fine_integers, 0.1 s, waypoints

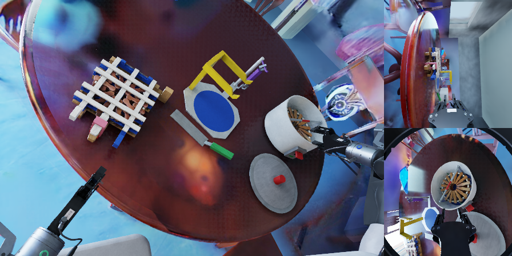R 361 -632 169, 63 -13 -76, -73 -42 -54, 40. L 306 71 122, 74 -67 0, 0 1 100, 18. Camera 136 197 697, 38 -51 -77, -22 -86 46
36124,-63233,16891,-22619,15196,-9229,4033,30636,7060,12164,14661,6593,6510,1817

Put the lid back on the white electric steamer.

34209,-61978,16792,-23555,14267,-9468,4501,30705,7018,12203,14657,6582,6526,1868
